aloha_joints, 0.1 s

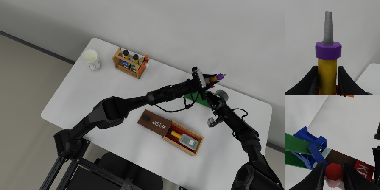R joints -11 117 -65 -81 -63 -58, 463 -198 169, 56 79 -24, -2 30 95, 22. L joints -42 142 -118 16 -23 0, 515 -180 244, 67 -74 4, -71 -66 -23, 20. Camera 109 -19 869, 31 14 -94, 42 -91 0
[-0.734, 2.475, -2.059, 0.281, -0.406, -0.004, 0.20, -0.184, 2.044, -1.134, -1.421, -1.102, -1.011, 0.22]

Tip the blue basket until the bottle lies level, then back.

[-0.734, 2.472, -2.055, 0.269, -0.416, -0.001, 0.00, -0.184, 2.044, -1.134, -1.421, -1.102, -1.011, 0.22]
